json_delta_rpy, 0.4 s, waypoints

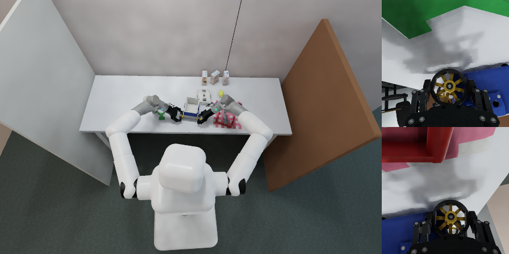R 513 -114 33, -2 64 -77, -97 18 18, 59. L 540 20 32, 0 -65 -76, 96 -21 17, 60. Camera -180 -25 1245, 46 -2 -89, -3 -100 1

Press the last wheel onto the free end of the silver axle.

{"right": {"position": {"x": -4.6, "y": 2.0, "z": 0.1}, "rotation": {"roll": -0.6, "pitch": -2.6, "yaw": 4.1}, "grip": 0.26}, "left": {"position": {"x": -14.5, "y": -1.3, "z": 0.9}, "rotation": {"roll": -0.1, "pitch": 0.0, "yaw": 3.8}, "grip": 0.25}}
